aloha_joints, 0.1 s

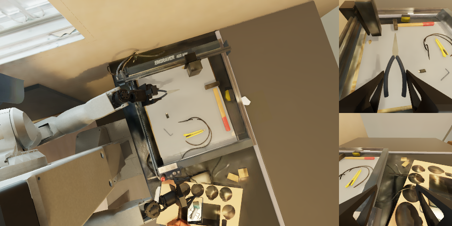R joints 31 -4 -2 126 -4 -26 1, 445 -234 131, 93 3 -36, 3 -100 0, 89. L joints -27 1 8 -127 -6 50 18, 430 259 100, 76 -8 -64, -10 -99 1, 52. Camera 441 104 1068, 2 5 -100, 95 -30 0
[-0.469, 0.023, 0.147, -2.219, -0.102, 0.865, 0.306, 0.57, 0.543, -0.071, -0.028, 2.203, -0.075, -0.462, 0.015, 0.99]

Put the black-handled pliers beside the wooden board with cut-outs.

[-0.471, 0.024, 0.147, -2.226, -0.107, 0.861, 0.300, 0.11, 0.543, -0.071, -0.028, 2.203, -0.075, -0.462, 0.015, 0.99]
